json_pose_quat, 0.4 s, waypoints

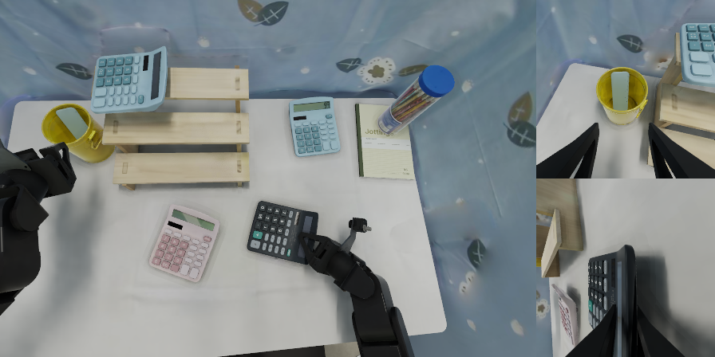R 323 -166 30, 62 51 -60, -22 -62 -75, 17. L 501 301 188, 80 12 -58, 16 -99 2, 49. Camera 296 -26 663, 26 -10 -96, -9 -99 8
{"right": {"position": [0.323, -0.166, 0.030], "rotation": [0.365, -0.862, 0.237, -0.260], "gripper": 0.017}, "left": {"position": [0.501, 0.301, 0.188], "rotation": [0.026, -0.886, -0.078, -0.456], "gripper": 0.049}}

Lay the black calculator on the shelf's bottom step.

{"right": {"position": [0.322, -0.166, 0.030], "rotation": [0.369, -0.863, 0.232, -0.256], "gripper": 0.000}, "left": {"position": [0.500, 0.307, 0.194], "rotation": [0.035, -0.884, -0.071, -0.460], "gripper": 0.050}}
